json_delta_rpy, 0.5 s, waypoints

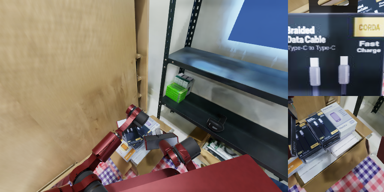R 447 -170 466, 74 -6 -67, -8 -100 -1, 92. L 577 -30 390, 30 5 -95, 14 -99 -1, 86. Base. Head -14 40. Camera 89 -14 1088, 74 -18 -64, -24 -97 0

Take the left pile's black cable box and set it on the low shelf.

{"right": {"position": {"x": 3.0, "y": 105.3, "z": -20.1}, "rotation": {"roll": -0.3, "pitch": -1.7, "yaw": 11.0}}, "left": {"position": {"x": 1.9, "y": -3.1, "z": 4.5}, "grip": 0.82}, "base": {"forward": -0.1, "left": 0.0, "turn_left": 0.0}, "head": {"pan": 0.3, "tilt": 0.0}}
